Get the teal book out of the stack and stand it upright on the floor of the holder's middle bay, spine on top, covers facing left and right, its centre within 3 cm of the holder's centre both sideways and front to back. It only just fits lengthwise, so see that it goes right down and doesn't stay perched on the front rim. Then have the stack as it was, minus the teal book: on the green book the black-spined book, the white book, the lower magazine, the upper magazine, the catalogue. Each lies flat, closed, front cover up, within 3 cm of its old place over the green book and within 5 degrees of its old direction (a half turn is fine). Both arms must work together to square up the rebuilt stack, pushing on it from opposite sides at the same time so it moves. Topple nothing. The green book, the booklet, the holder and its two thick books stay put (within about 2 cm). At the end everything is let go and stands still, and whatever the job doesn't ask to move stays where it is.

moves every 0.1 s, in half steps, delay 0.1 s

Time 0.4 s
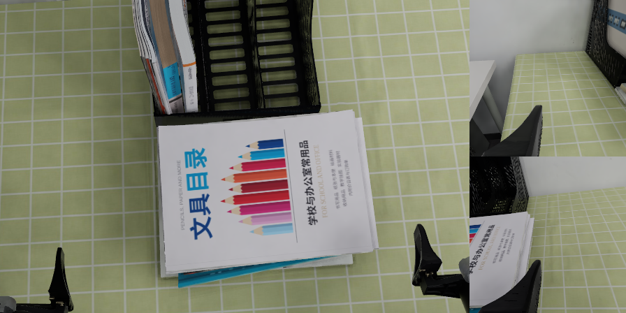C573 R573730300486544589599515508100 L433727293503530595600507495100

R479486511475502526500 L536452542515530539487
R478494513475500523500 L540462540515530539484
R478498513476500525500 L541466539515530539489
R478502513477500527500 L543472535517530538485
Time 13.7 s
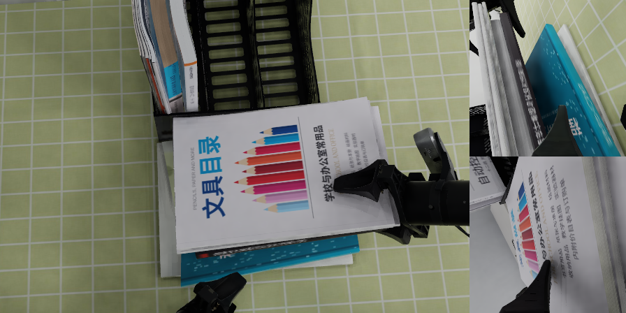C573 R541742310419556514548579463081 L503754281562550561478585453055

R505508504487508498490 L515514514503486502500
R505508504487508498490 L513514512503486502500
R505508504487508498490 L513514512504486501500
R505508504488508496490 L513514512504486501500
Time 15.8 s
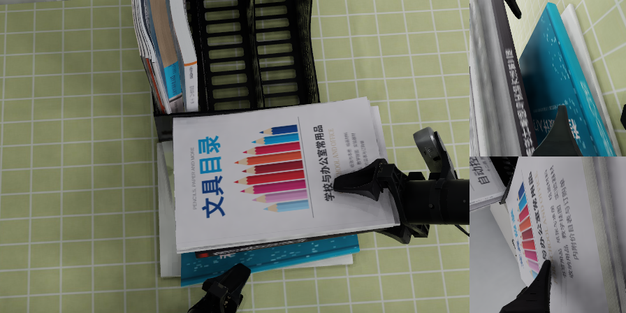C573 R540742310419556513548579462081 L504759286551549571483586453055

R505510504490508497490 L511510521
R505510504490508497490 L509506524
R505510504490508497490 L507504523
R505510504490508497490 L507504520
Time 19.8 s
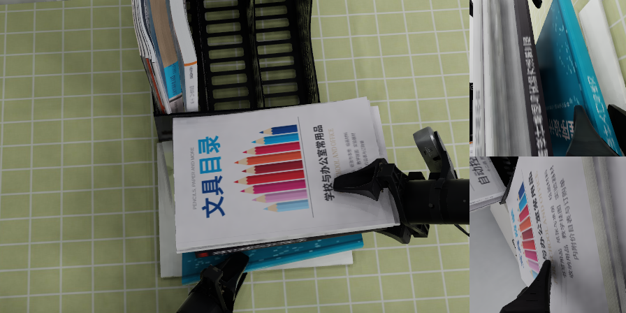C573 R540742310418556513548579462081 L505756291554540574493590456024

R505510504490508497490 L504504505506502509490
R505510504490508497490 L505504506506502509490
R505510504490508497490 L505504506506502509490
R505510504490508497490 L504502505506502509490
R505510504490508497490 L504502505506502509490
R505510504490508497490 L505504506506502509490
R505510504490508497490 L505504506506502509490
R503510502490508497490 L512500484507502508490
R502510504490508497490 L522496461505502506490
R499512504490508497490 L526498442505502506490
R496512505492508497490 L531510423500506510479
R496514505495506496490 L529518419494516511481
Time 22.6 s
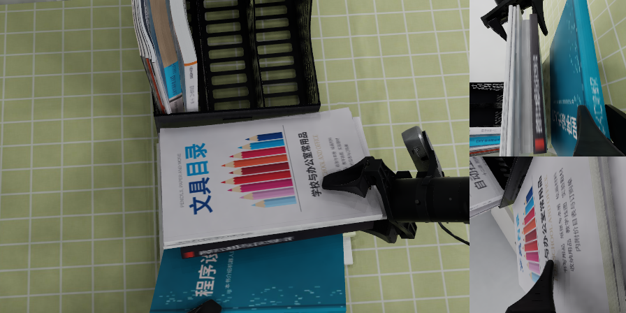C573 R536743311418557512546576455076 L496746274562537569498589454018

R505512504504500495490 L513512480493508502490
R505512504504500495490 L513512480493508502490
R505512504504500495490 L513512480493508502490
R505512504504500495490 L513512480493508502490
R505512504504500495490 L512512481493508502490
R505512504504500495490 L513512480493508502490
R505512504504500495490 L512510481493508502490
R505512504504500495490 L512510481493508502490
R505512504504500495490 L512512481495508504490
R505512504504500495490 L512510481495508504490
R505512504504500495490 L512510481493506502490
R505512504504500495490 L511484476481510495490
R505512504504500495490 L509456472467512487490
R505512504504500495490 L511440468460518480490
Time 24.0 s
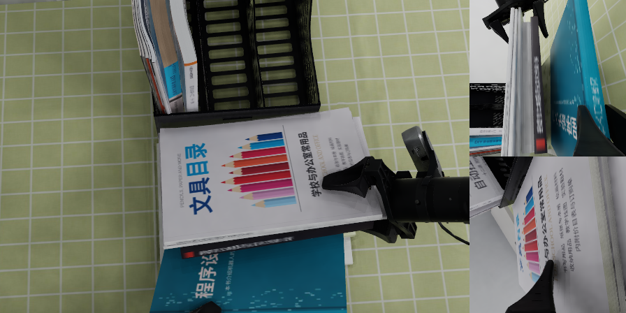C573 R536743311418557512546576455076 L495744272565540565499585448018

R505512504504500495490 L514436468459520474490
R505512504504500495490 L517430470458518466490
R505512504504500495490 L521424473456518462490
R505512504504500495490 L521418473453516459490
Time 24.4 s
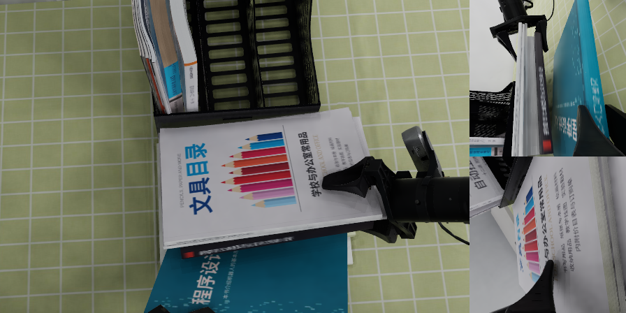C573 R536743311418557512546576455076 L495735270575543551502575434018

R505512504504500495490 L521414473451518458490
R505512504504500495490 L519418469448516463490
R505512504504500495490 L513426470443512469490
R505512504504500495490 L511430473443508476490
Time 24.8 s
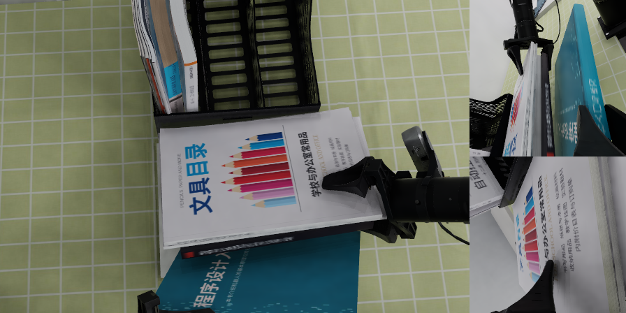C573 R536743311418557512546576455076 L496725267585540536506559419018

R505512504504502495490 L507430478439502478490
R505512504504502495490 L506422482437498480490
R505512504504500495490 L506412485436494482490
R505514504504500495490 L505370504453494479485
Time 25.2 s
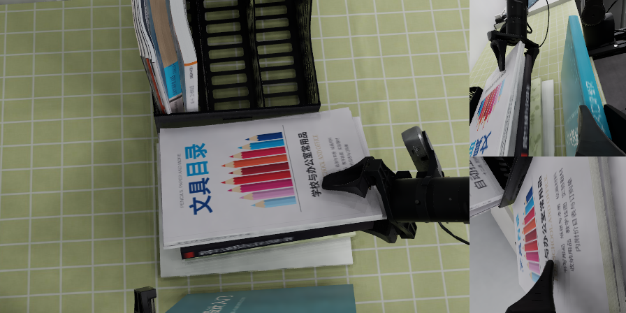C573 R536743311418557512546576455076 L495722262586548518507524403016

R505512504504500495490 L501336526464488475485
R505512504504500495490 L497314533480490470485
R505512504504500495490 L502358524492492474490
R505512504504500495490 L501358518495496474490
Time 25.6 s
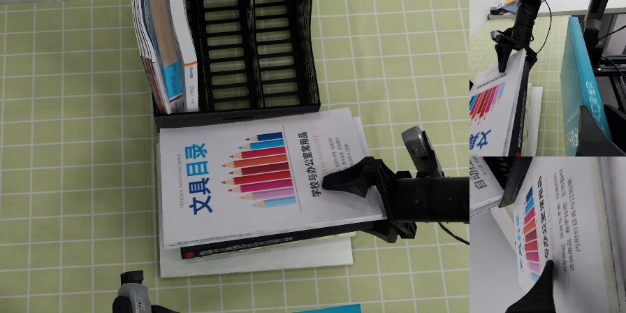C573 R536743311418557512546576455076 L494702265588545515514507401016

R505512504504500495490 L496348522497490478490
R505512504504500495490 L487326528499484479490
R505512504504500495490 L493358522503486480490
R505514504504500495490 L491382531505474484490
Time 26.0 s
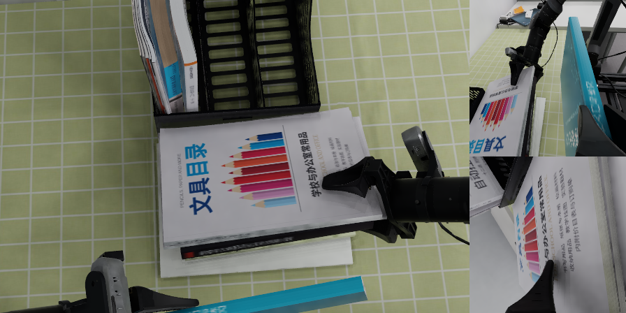C573 R536743311418557512546576455076 L491684269589542519520502402016

R505512504504500495490 L490398543505464486490
R505512504504500495490 L489390554505454481490
R505512504504500495490 L492378564512448471490
R505512504504500495490 L498374569515448464490
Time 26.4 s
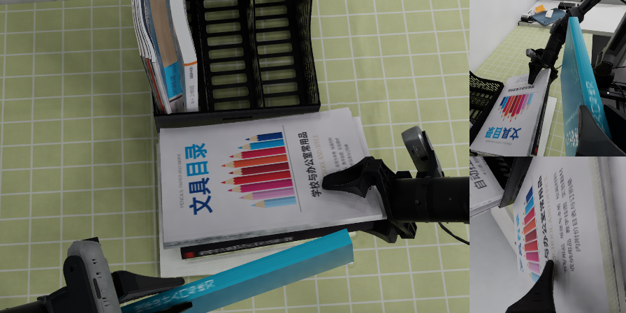C573 R536743311418557512546576455076 L489678274582546534538500407016

R505512504504500495490 L502372567517450460490
R505514504504500495490 L502386574518452463490
R505514504504500495490 L504398578518452466490
R505512504504500495490 L503412582521452473490
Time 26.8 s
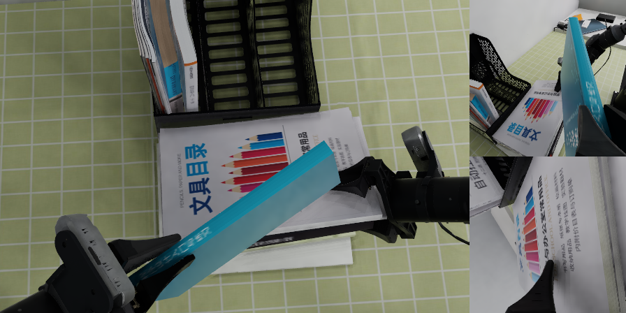C573 R536743311418557512546576455076 L489673285571543555562499422016

R505512504504500495490 L502416584523452477490
R505512504504500495490 L500416583524454478490
R505512504504500495490 L500420580525456481490
R505512504504500495490 L502424580525458481490
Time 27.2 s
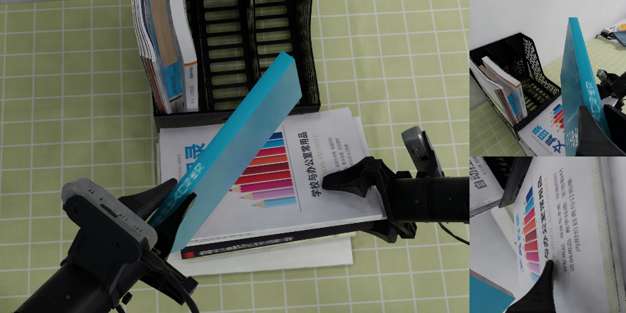C573 R536743311418557512546576455076 L489672299551540576583502444016

R505512504504500495490 L507426580525458484490
R505514504504500495490 L514430584524460485490
R505512504504500495490 L520436586522460487490
R505512504504500495490 L517438563521472489490
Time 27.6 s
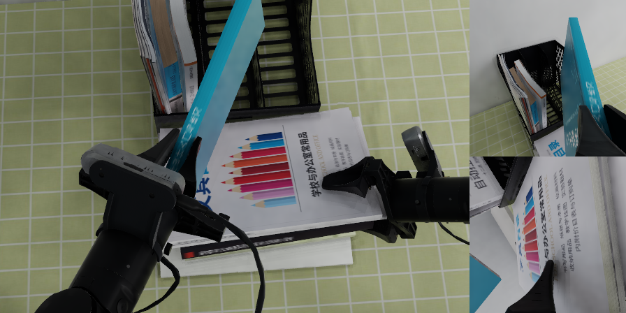C573 R536743311418557512546576455076 L491672313530536588594503467016

R505514504504500495490 L517448563518474489490
R505512504504500495490 L516458568517474490490
R505512504504500495490 L516462575516472492490
R505512504504500495490 L515472576515472494490
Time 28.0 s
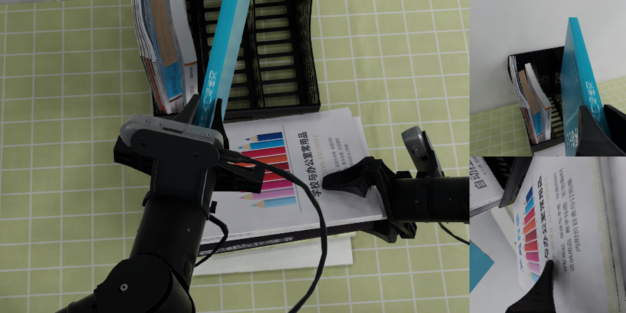C573 R536743311418557512546576455076 L496675323515536592598503482016

R505514504504500495490 L515478576516472495490
R505512504504500495490 L515482576516472495490
R505512504504500495490 L505468556516480495490
R505512504504500495490 L503472555516482495490
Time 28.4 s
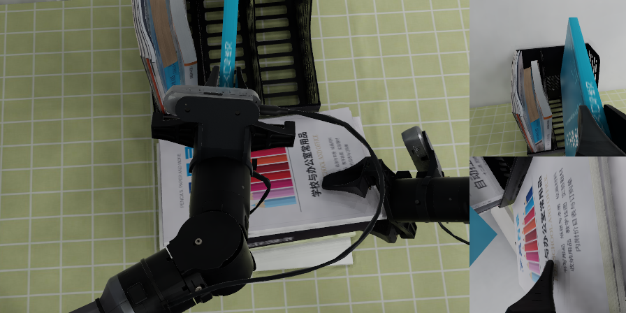C573 R536743311418557512546576455076 L500683334501537593600504497016

R505512504504500495490 L502476557516480495490
R505512504504500495490 L505484566518476496490
R505512504504500495490 L499474552517482498490
R505512504504500495490 L490478540517490498490
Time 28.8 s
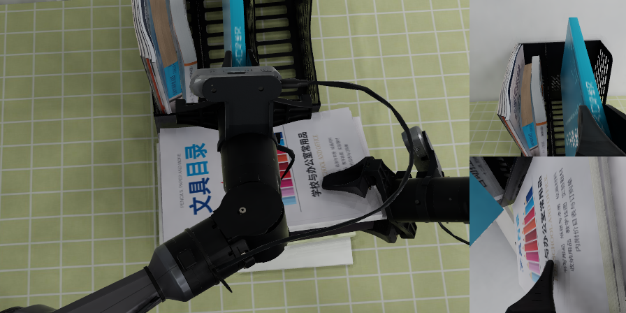C573 R536743311418557512546576455076 L503691342491537592600504507016

R505512504504500495490 L484476531518494496490
R505512504504500495490 L482476527518496496490
R505512504504500495490 L488478526517500498490
R505512504504500495490 L491476521516502499490
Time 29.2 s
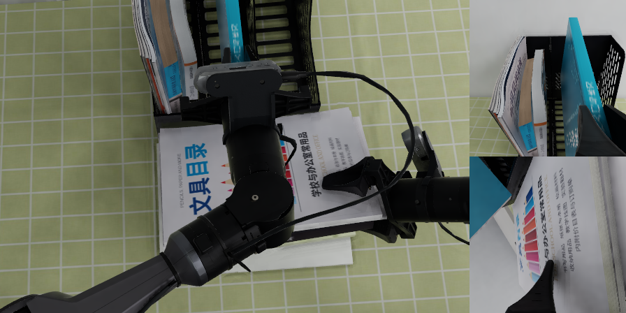C573 R536743311418557512546576455076 L502696345489536593599503511016

R505512504504500495490 L494474518516502499490
R505514504504500495490 L492480517513502500490
R505512504504500495490 L494484515511500498490
R505512504504500495490 L493490512508500499490
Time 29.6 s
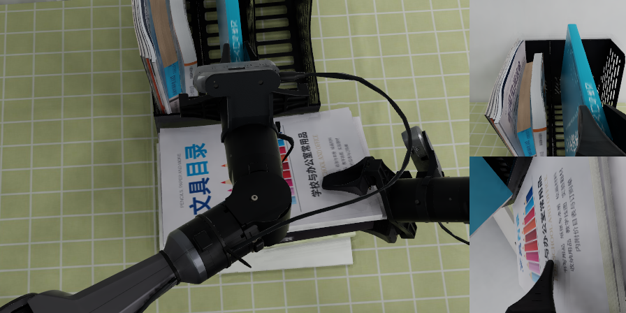C573 R536743311418557512546576455076 L502695346490532594599503510016

R505512504504500495490 L493494512507500498490
R505512504504500495490 L493500512507500498490
R505512504504500495490 L494500511
R505512504504500495490 L496498509
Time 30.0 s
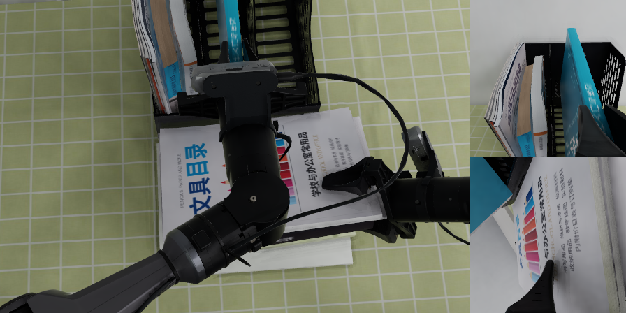C573 R536743311418557512546576455076 L501695347490530595599502510016

R505512504504500495490 L497498508
R505512504504500495490 L497498508
R505512504504500495490 L497498508
R505512504504500495490 L497498508
R505512504504500495490 L498498506
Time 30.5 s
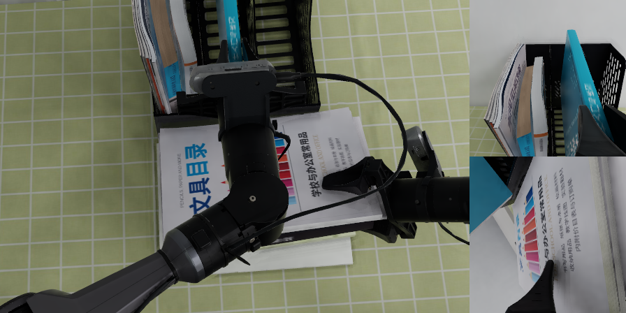C573 R536743311418557512546576455076 L501695347490529595600502510016

R505512504504500495490 L498500503
R505512504504500495490 L499500502
R505512504504500495490
R505512504504500495490
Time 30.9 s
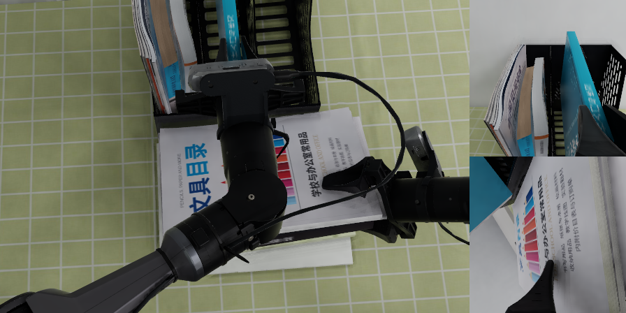C573 R536743311418557512546577455076 L501695348490529595599501510016

R505512504504500495490
R505512504504500495490
R505512504504500495490
R505512504504500495490 L497494510498496499490
R505512504504500495490 L493488522498490496490
R505512504504500495490 L491482531498488496490
R505512504504500495490 L489478537499484492490
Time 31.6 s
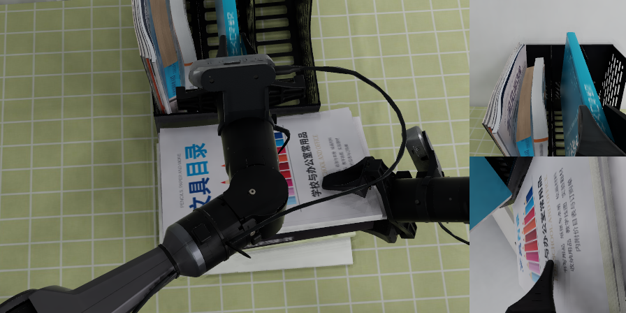C573 R536743311418557512546577455076 L501695349488531594599501512016

R505512504504500495490 L487472540502484491490
R505512504504500495490 L481468541503484492490
R505512504504500495490 L481470535505486496490
R505512504504500495490 L480470530506488499490
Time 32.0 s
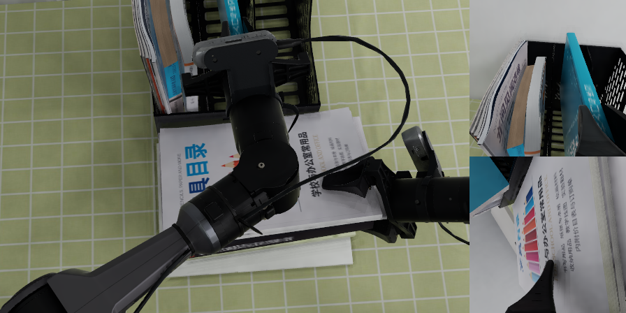C573 R536743311418557512546577455076 L501695355484534593598496519016

R505512504504500495490 L481470525506492502490
R505512504504500495490 L482470524506494502490
R505512504504500495490 L484466521506494502490
R505512504504500495490 L488448516508496499490
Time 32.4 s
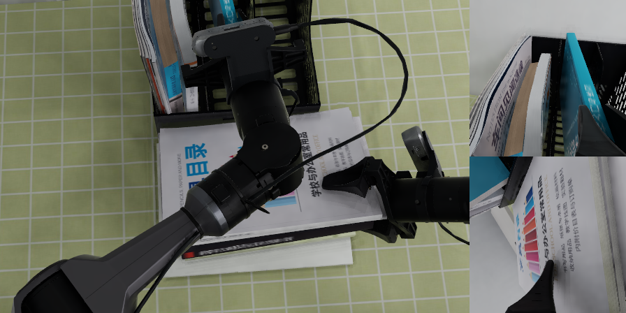C573 R536743311418557512546577455076 L500701359479537591597498523016

R505512504504500495490 L489436514512496497490
R505514504504500495490 L488432516512496497490
R505512504504500495490 L489452514510494497490
R505512504504500495490 L492470514508492499490
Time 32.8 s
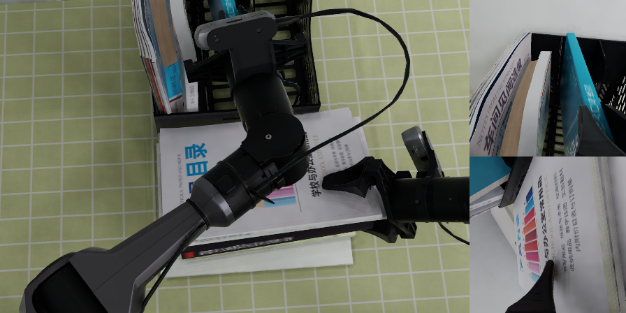C573 R536743311418557512546577455076 L500700360478538590597498525016

R505512504504500495490 L492486514508490499490
R505512504504500495490 L494502515506488499490
R505512504504500495490 L494502515504490498490
R505512504504500495490 L495492514504492498490
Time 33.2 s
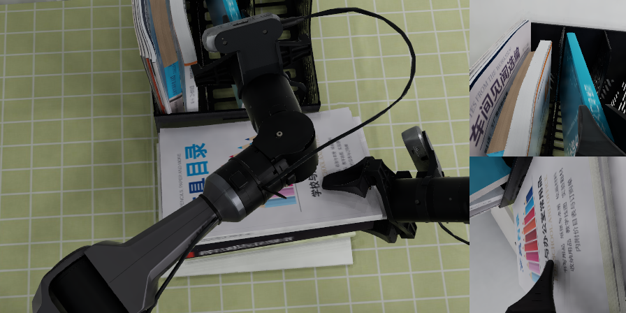C573 R536743311418557512546577456076 L502708362474540588596499529016

R505512504504500495490 L494482511504492495490
R505512504504500495490 L496486509502494494490
R505512504504500495490 L497494508501494496490
R505512504502502494490 L498500509498494496490
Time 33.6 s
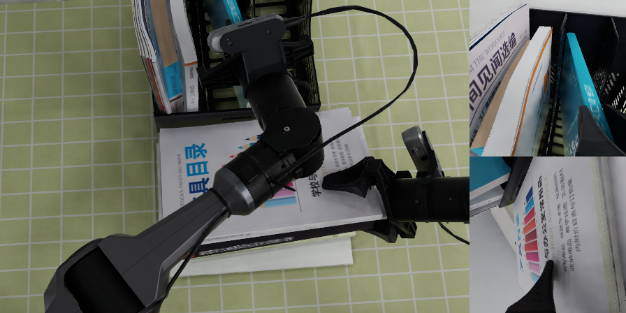C573 R536743311418557512547577456076 L502711363472542586595498531016

R503512502502502494490 L501508508498494496490
R505512504504502495490 L501514506495496496490
R505512504 L502518504494498498490
R504512501502500494490 L503526502492498497490
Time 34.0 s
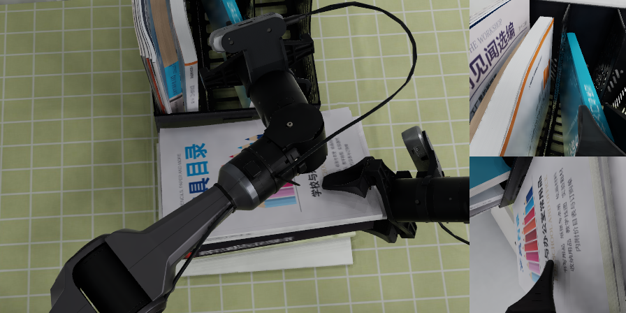C573 R536743311418557512547577456076 L502715364471544585594498534016

R504512501502500494490 L506532502491498498490
R505512504502502494490 L506542502490498497490
R505512504 L507550500487498498490
R505512504 L507552500487498498490
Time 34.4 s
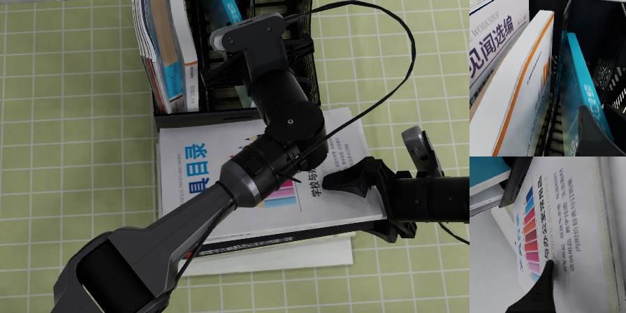C573 R536743311418557512547577456076 L502716364470546584594498534016

R505512504 L507556498487498498490
R505512504 L507532498494500501490
R505512504 L504510498502502504490
R505512504 L505512496
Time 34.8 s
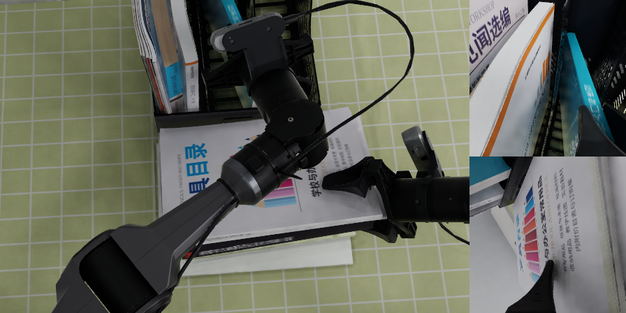C573 R536743311418557512547577456076 L503718365470546583594498535016

R503512502 L505514496
R505512504 L504514498
R505512504 L504514498
R503512502 L504514498
R505512504 L504514498
R505512504 L504514498
R503512502 L504514498
R503512502 L504514498
R505512504 L504514498
R505512504 L503514500
R503512502 L501514498
R505512504 L501512498
R503518500510500497490 L503510500500500503523
R502524494516498499490 L503506500500500503523
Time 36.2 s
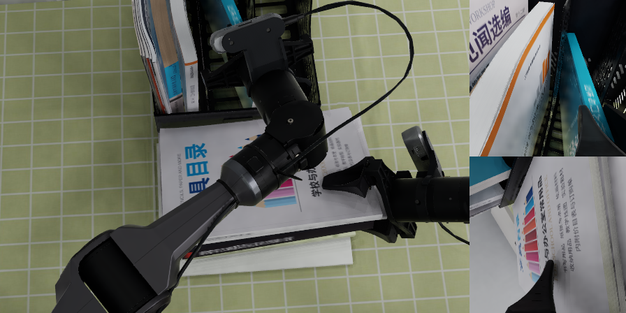C573 R536743311418556512547577456076 L502718365470546584594497535021

R502528491520496500490 L501504498498500503517
R500530490522496501490 L502504497
R497528490522496501490 L506486485495506504500
R494526491522496501490 L511466473496510502500
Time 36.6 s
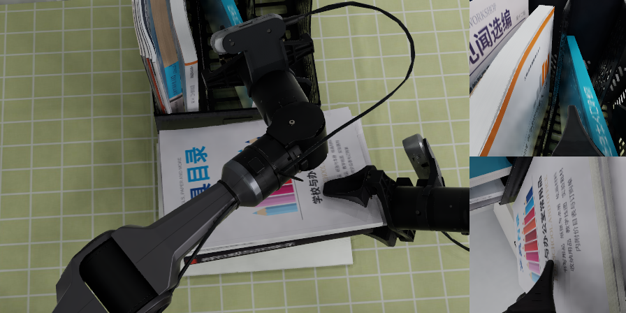C573 R537746309417553517546582466076 L503718365470544584594497535037

R493524492522494501514 L515450454496520502500
R493522492519494502500 L518436436497526500500
R495516494516494502496 L517448445496524499500
R492490507520498510490 L515466446489526504500
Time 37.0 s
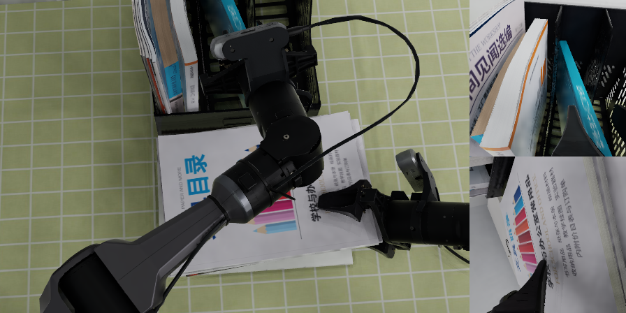C573 R537753306419556516551582473085 L505709358479544587597498524037

R488482513522500514494 L515482444480528510500
R486484515524500515500 L513490437476532512500
R485486516524498515500 L512490434475532513500
R485486516522500514506 L511492433475534513500
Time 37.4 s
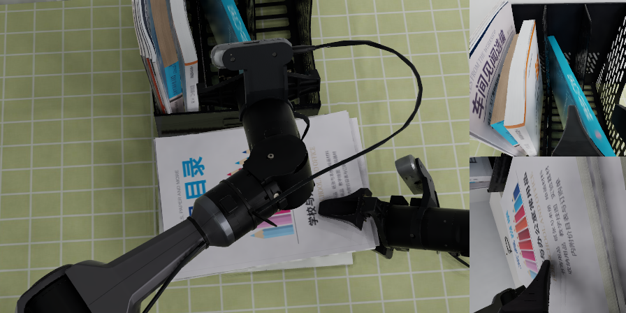C573 R536754306417552519549585480081 L506707349489552585599506510037

R500500500500500500507 L500500500500500500500
R500500500500500500500 L500500500500500500500
R509496502
R509496502 L501496496
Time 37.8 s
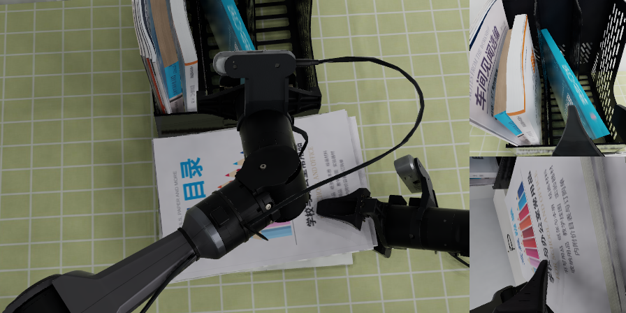C573 R536753306416551519548586481087 L507708347491554584600507507037

R509496502 L501496496
R507496500 L502496494
R507496500 L501496496
R507496500 L501496496
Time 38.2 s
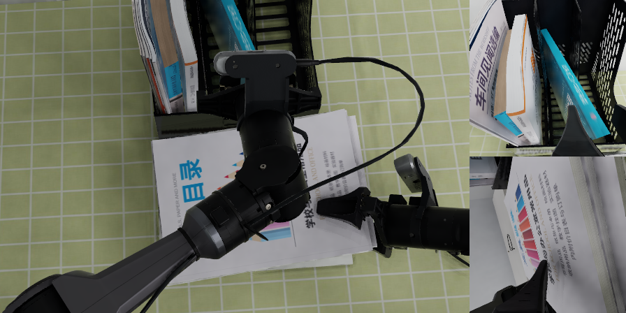C573 R536753306416551518548586480087 L507708347491554584600507506037

R507496500 L501496496
R510494497 L500500480491512506500
R510492493 L501504466483522510500
R514492491504504501500 L499508454477528510500
